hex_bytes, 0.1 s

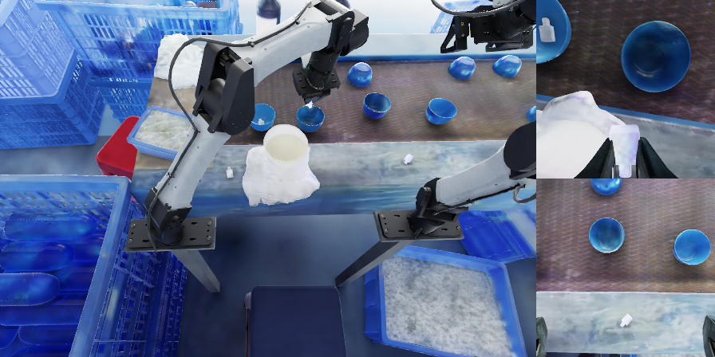R 432 363 539, -3 87 49, 100 0 7, 98. L 124 536 555, -3 97 22, 97 -2 25, 16. Camera 688, 2 87 50, 100 -3 0

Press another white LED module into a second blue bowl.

80080080080080080000087684D9157D482B890E47
